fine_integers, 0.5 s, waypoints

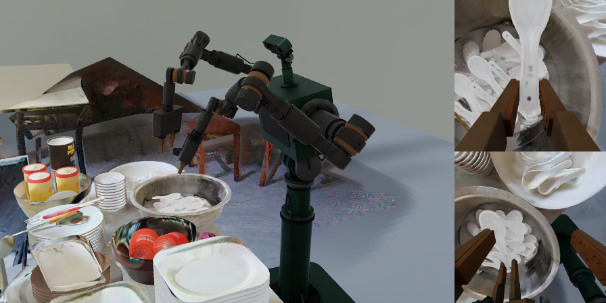R 528 -88 225, 8 -5 -100, -72 -70 -2, 63. L 496 5 162, 38 -19 -91, -44 -90 0, 14. Base. Camera 891 1614 834, -32 -88 -34, -94 34 0
52815,-8800,22470,28784,-12167,1485,6291,49646,485,16248,28935,-6702,6420,1421,0,0,0

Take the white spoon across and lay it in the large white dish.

52052,-6009,21418,27903,-14372,70,6092,47918,657,17093,25730,-12720,6201,0,-1,-6,2
